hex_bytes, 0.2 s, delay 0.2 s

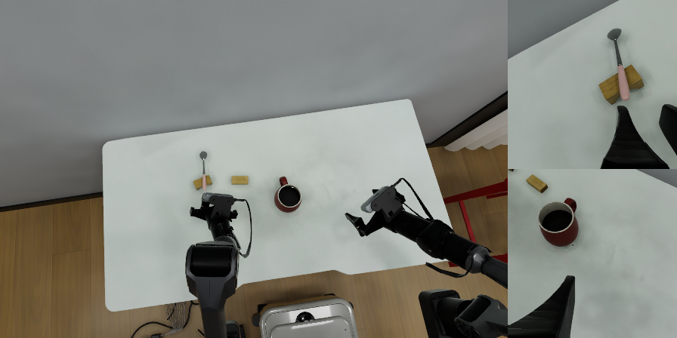R 314 920 166, -42 78 47, 77 3 64, 99. L -123 1067 212, -29 60 74, 91 42 1, 31. Camera 1159, 2 96 28, 100 -2 0

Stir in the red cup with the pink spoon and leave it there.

79D82B7897DB8688340007F08077F98077FD807B35
